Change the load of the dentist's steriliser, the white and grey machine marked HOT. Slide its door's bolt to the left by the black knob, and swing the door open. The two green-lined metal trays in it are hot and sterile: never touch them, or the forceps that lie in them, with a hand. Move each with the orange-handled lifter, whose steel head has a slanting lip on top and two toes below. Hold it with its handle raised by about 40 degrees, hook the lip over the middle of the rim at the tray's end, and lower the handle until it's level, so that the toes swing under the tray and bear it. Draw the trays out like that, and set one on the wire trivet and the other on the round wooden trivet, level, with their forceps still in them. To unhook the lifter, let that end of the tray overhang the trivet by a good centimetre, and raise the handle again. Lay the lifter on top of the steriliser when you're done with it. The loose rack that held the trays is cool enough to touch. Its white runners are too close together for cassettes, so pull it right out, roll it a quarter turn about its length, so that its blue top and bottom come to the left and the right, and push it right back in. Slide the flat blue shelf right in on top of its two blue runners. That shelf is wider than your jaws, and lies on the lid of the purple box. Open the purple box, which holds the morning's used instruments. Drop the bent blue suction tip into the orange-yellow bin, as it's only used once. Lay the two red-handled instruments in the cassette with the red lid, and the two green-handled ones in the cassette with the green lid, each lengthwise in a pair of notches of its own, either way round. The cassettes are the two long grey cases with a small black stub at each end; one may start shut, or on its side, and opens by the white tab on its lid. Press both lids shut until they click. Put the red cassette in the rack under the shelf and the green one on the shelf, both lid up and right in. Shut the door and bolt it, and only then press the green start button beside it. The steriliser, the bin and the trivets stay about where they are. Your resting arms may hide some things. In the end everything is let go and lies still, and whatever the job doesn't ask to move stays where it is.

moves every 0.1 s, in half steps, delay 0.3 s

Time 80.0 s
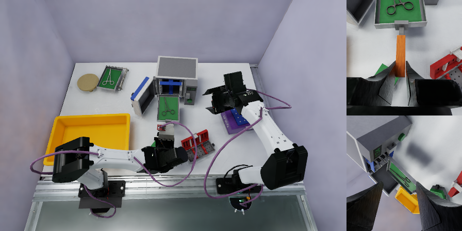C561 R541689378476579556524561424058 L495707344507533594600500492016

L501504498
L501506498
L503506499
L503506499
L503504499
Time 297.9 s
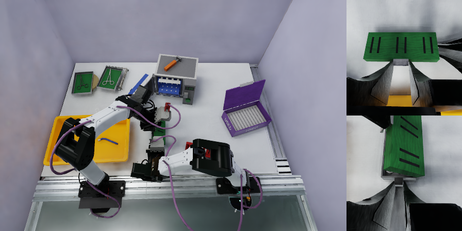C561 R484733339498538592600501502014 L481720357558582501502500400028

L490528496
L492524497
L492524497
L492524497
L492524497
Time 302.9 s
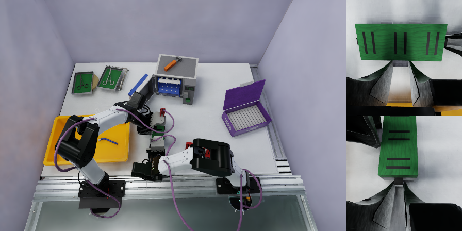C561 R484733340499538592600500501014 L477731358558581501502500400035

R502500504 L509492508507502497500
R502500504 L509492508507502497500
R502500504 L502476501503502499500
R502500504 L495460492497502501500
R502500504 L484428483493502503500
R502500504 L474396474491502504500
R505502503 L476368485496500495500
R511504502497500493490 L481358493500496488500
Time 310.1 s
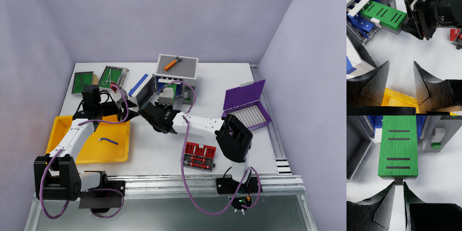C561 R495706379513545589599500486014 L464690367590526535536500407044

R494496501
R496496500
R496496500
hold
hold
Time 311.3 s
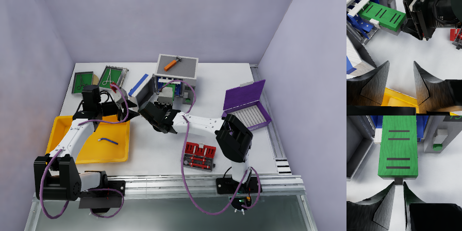C561 R495705380511545589599500488014 L464690367590526535536500407044

R504500550
R503500552
R503500552
R504500550503502499490
R504500547
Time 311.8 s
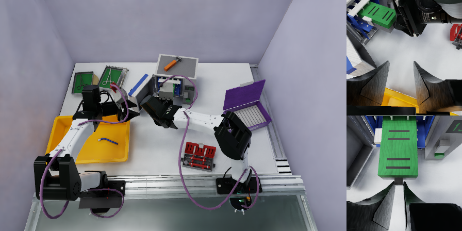C561 R495705386510545589599500488014 L464690367590526535536500407044

R505500538
R505500529503504499490
R503500518
R500500512
R500500507
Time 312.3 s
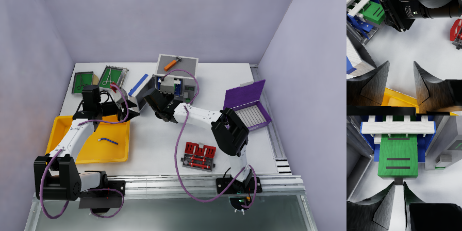C561 R497706395511544589599500487014 L464690367590526535536500407044

R501500506
R502500504
R502500504
R503500502
R503500502
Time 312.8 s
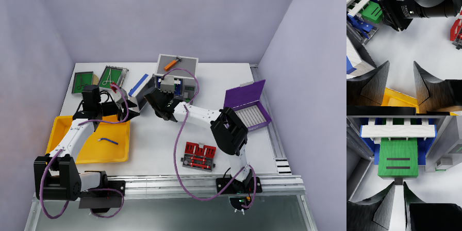C561 R496706396512544589599500487014 L464690367590526535536500407044

R505498503
R503500502
R504498500
R504498500
R504498500
R504498500500500500514
R504498500500500500509
R504498500500500500508
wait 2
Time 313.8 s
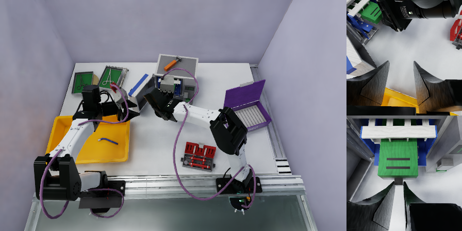C561 R496706396512544589599500486019 L464690367590526535536500407044

R498500496
R498500496
R498500503
R495500511502496501500
R496498526
R497498538503496502500
R499502551
R497506562503494502500
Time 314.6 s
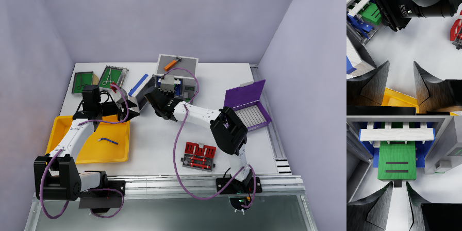C561 R497706397513543589599500486023 L464690367590526535536500407044

R493510564502494501500
R493512561502492501500
R491510553502492501500
R491508549501492503500
R490506536501494503500
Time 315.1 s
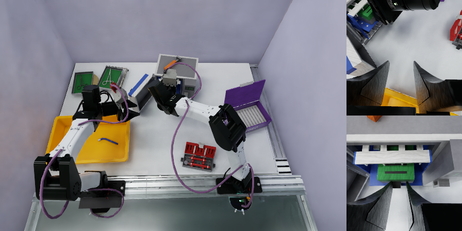C561 R500705408514540591599499485023 L464690367590526535536500407044

R488508530500494504500
R488510519498494503500
R485510512498494503500
R485508509498494503500
R486508508498494503500
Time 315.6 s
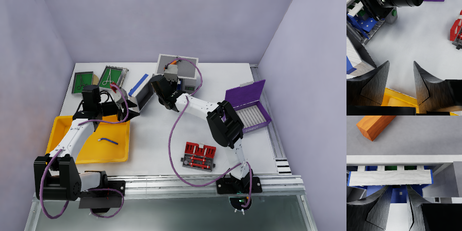C561 R501705414515538591599499484023 L464690367590526535536500407044

R486508508498494503500
R486508508498494503500
R489506507498496503500
R491506506
R492504505
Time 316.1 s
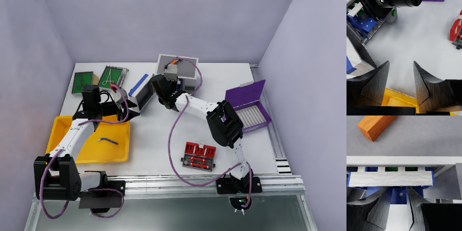C561 R501706414514539591599499485023 L464690367590526535536500407044

R494504506
R497504505
R497504505
R497502505
R497502505
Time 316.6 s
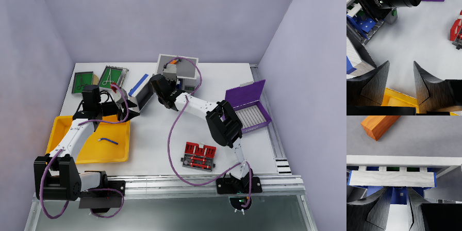C561 R499706414512540591599499487023 L464690367590526535536500407044

R497502505
R497502505
R498502503
R500502504
R500502504
R500502504
R500502504
R500502504
R500500504
R500496488501502503515
R501492475502504501515
R497488444501506503515
R487482414501504506506
R490486379492498505507
R497482350484494499505
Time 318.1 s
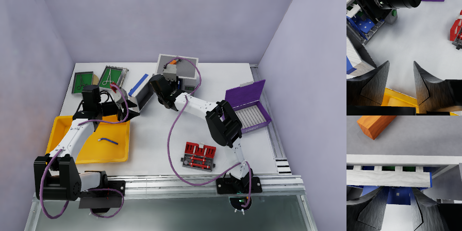C561 R501707414515540591599497485036 L464690367590526535536500407044

R535494329460490496505 L510508492501502503500
R571512318439486493500 L519516484501506503500
R607524305419488494500 L542532467501512506500
R629528293407492494500 L558548451502518508500
R638526285401498497505 L580570432503522511500
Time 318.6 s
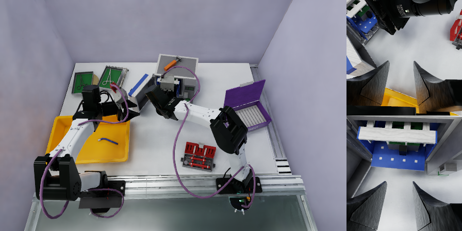C561 R497707396507548587600500491045 L465690366590526534536500407044

R643524280395504498505 L592576423504524512500
R641522284396510501505 L603578418510526511500
R634516287396514501500 L609576419511526509500
R620512311410518501500 L609578419511524509500
R605506334423518499500 L609582419509524508500
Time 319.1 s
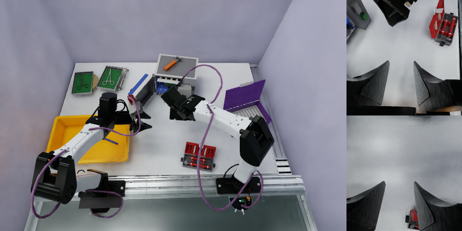C561 R514707367500583555600503496050 L481699353595528514515500401044

R587506375444516496500 L593580426505520508500
R575506405462512493500 L576572434505516508500
R556504429475508491500 L551560452502510508500
R544502440483504489500 L529552464499506509500
R534500448486502489500 L509536485500498507500
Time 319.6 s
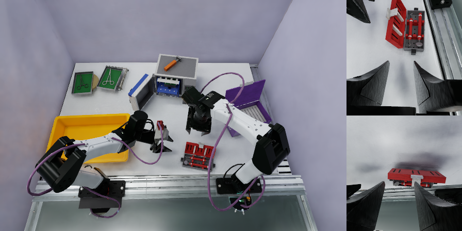C561 R529708346497598517598506484052 L504713330593533487486502401044

R532500452489502488500 L500524500501494506500
R534500453489502488500 L495514508502492504500
R534500453489502488500 L492514509502490504500
R531500458490500489500 L492516509500492504500
R524498468492500490500 L493516507500492504500
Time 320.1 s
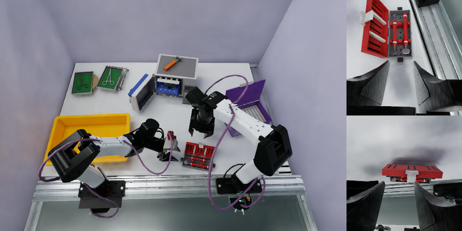C561 R532709344497599513598506481052 L511719323591536479477500403044

R516500482495500492500 L492514505500492504500
R509502489496500495500 L492512505500494504500
R505504496 L495508504
hold
hold
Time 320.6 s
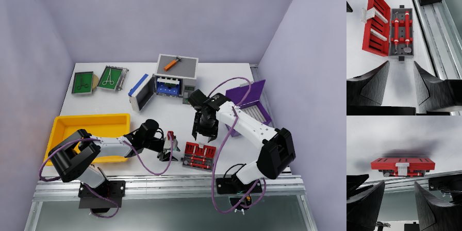C561 R535708339500600508598501480052 L510721324591537481480500402044

R500500504
R498500503
R498500503
R498500503
R498500503
